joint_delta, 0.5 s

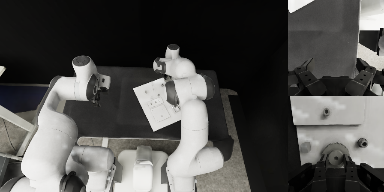R joints 12 43 -8 -95 5 136 113, 676 -194 49, -1 -3 -100, -41 91 -2, 31. L joints 0 -41 -1 -154 -1 113 45, 329 243 318, 1 0 -100, -100 0 -1, 85. Camera -122 -15 1177, 48 1 -88, 3 -100 1

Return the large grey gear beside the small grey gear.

R491520513516510514484469
